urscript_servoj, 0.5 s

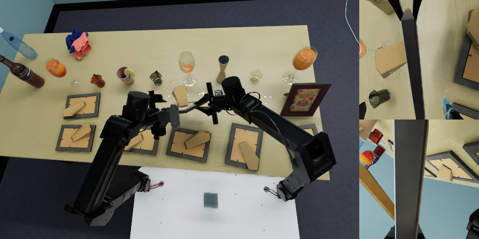R joints 35 101 71 -6 -43 116, 318 64 169, 8 90 -42, -83 -17 -53, 13. L joints -21 66 77 -63 9 68, 261 170 248, 50 -36 -79, -85 -6 -52, 70. Camera -14 11 943, 33 14 -93, 5 -99 -13
servoj([0.6192, 1.7610, 1.2361, -0.1000, -0.7467, 2.0311]) # right
rq_move(218) # right
servoj([-0.3656, 1.1466, 1.3460, -1.1053, 0.1629, 1.1930]) # left
rq_move(51) # left

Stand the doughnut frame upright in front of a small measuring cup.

servoj([0.6343, 1.7746, 1.2356, -0.0070, -0.7168, 2.1273]) # right
rq_move(255) # right
servoj([-0.3795, 1.1604, 1.2399, -0.9561, 0.1607, 1.1542]) # left
rq_move(53) # left
